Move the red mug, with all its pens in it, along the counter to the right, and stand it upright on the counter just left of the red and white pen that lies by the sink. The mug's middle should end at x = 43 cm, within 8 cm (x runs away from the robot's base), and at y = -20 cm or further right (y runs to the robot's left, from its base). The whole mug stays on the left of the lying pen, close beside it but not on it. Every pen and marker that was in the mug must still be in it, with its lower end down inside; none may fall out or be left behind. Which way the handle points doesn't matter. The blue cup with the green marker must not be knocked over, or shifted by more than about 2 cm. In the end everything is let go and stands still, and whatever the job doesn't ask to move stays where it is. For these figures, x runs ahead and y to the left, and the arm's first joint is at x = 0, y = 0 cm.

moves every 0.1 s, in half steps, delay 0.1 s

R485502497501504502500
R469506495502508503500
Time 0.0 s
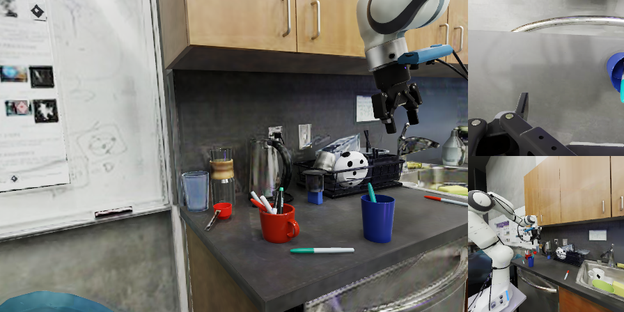C507 R607513418523597496411519458088e645434314

R442510492506516506490
R419514489508522509490
R407518487509526511486
R402520488509528511494
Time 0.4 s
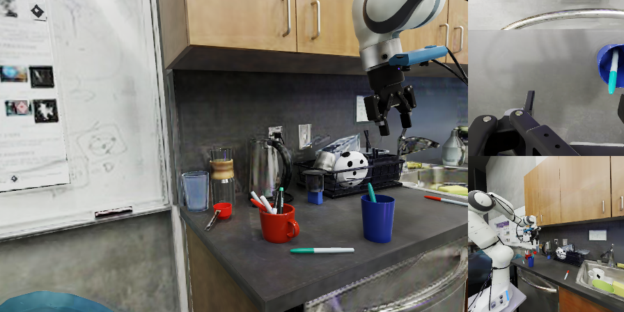C507 R598514417519598498408517466076e644433315

R402522488509530511489
R403522489509530511494
R403522489508530514487
R403522489508530514493
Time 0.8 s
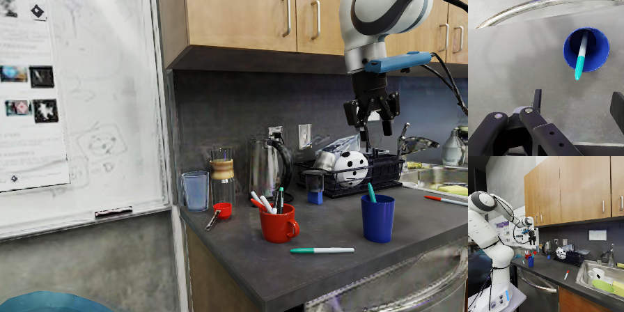C507 R584517415514599501403514480065e642433316

R403520489508530514487
R405520488507530512494
R403522489507530512489
R403522489507530512494
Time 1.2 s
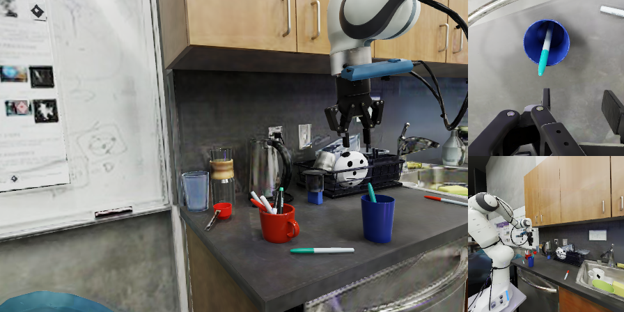C507 R570520413507600505400508495048e640432318

R402522490507530512489
R399522490507530512494
R397520491507530512489
R397520491505530513494
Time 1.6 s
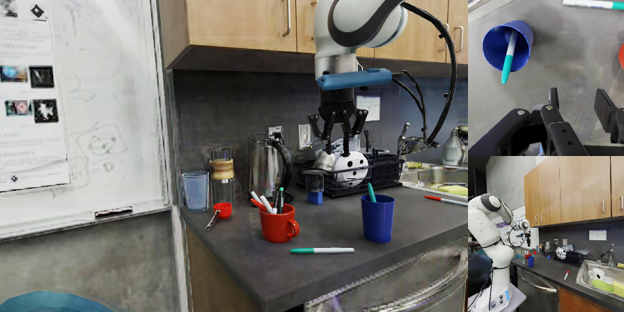C507 R558524411504600509400503508039e637432320

R398522493505530513489
R404524494505530513494
R425518498502524511500
R434518499502520508500
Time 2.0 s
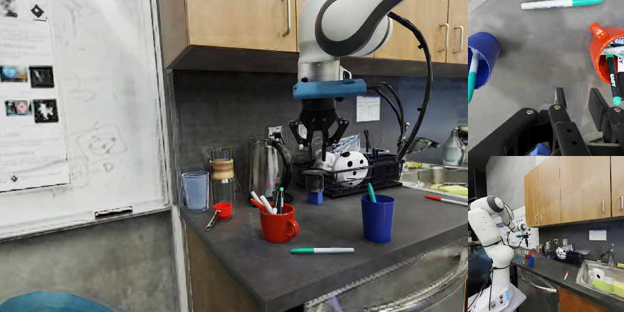C507 R545527409499599513402496521028e633431324

R445516505502518508500
R450514506503516505500
R456514507503514505500
R467510510502512503500
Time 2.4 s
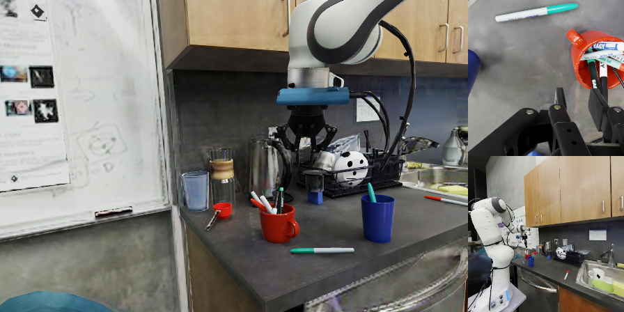C507 R539530407496599514404493527028e631431327

R472510512502510503500
R478510513503510501500
R479510515503508501500
R478512513503508501500
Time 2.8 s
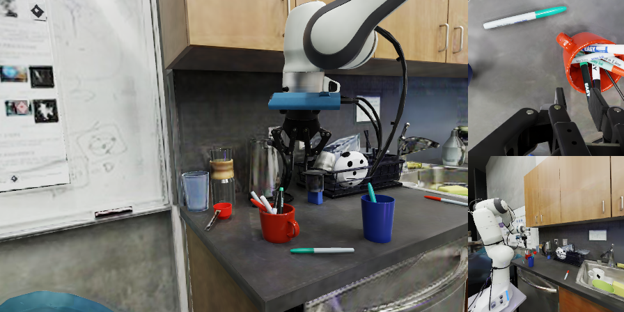C507 R536531407496599515405491531028e629431329

R478512513504508502500
R482510513503508501500
R487506513503506501500
R491502512
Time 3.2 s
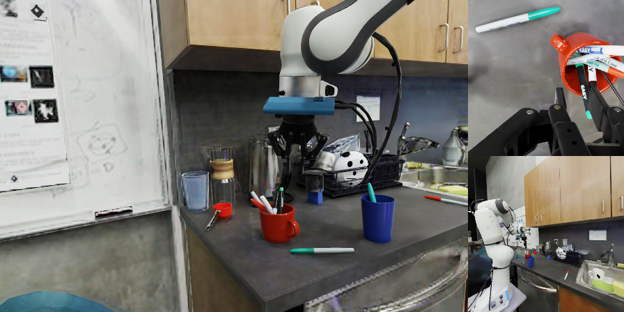C507 R534533407495599516406490534028e628430330

R493500511
R493498511
R493498511
R494500510
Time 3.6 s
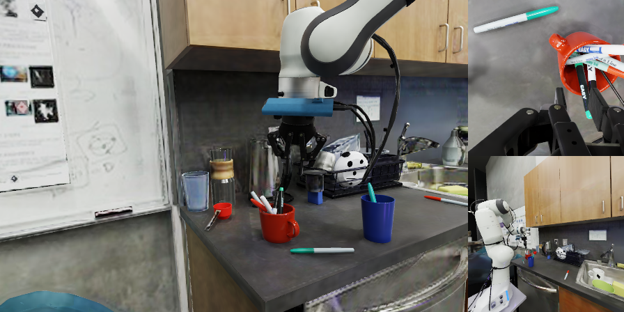C507 R533533408495598517407490534028e628430331

R495500507
R498502504
hold
hold
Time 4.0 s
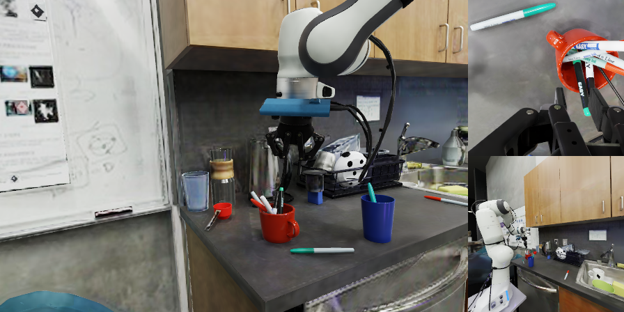C507 R533533409495598517407490535028e627430332

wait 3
R505516504500492500500
R510534508500486500500
R513560511500480500500
R518582515499476498500
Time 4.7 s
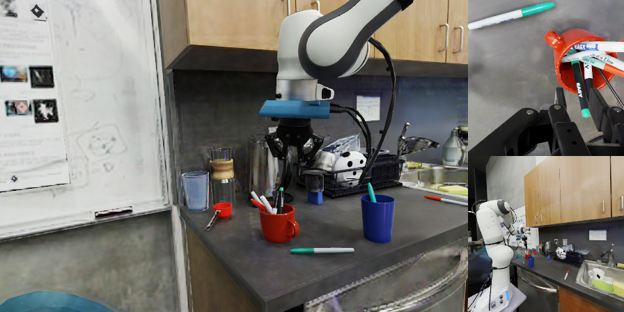C507 R533536410494598517406489532028e626430334

R517594518499480498500
R513598518497484499500
R507572512497488499500
R503564510497490499500
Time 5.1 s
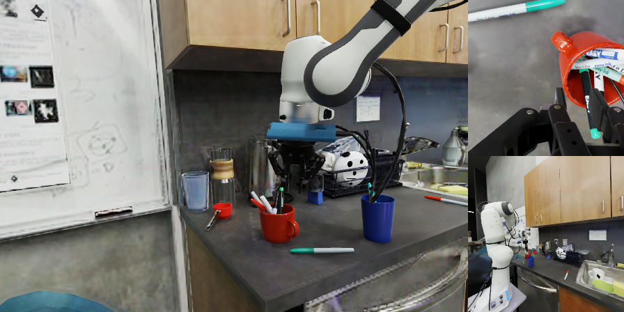C507 R534549412494598516404490525028e623431341

R502556508500492500500
R502552508
R505544504
R505540501
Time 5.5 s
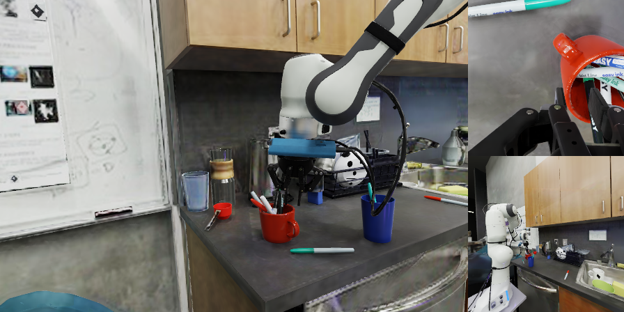C507 R533556414493598516403490522028e621432347

R505534501
R505532501
R505530501
R507524500
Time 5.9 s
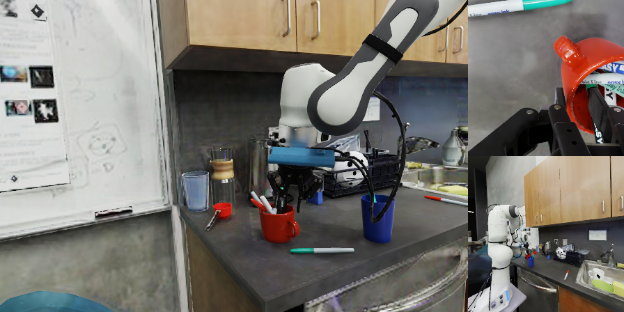C507 R533559414493598516403490522028e620432350

R507524500
R507524500
R507522500
R507518500
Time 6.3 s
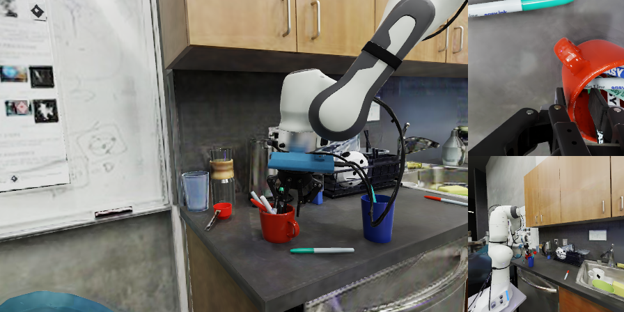C507 R533562414493598516403489522028e619433352

R509514499
R509508499
R509506499
R509504499
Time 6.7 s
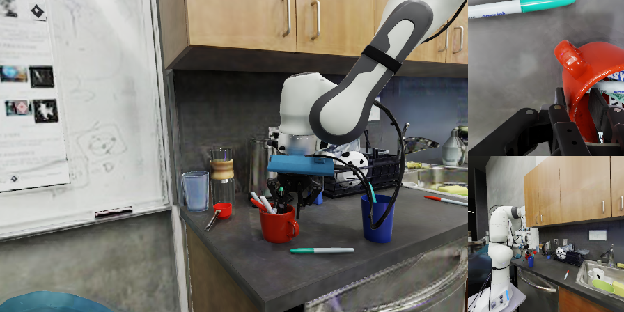C507 R533563414493598516403490522028e619433353

R509504499
R509504499
R507504500
R507502500
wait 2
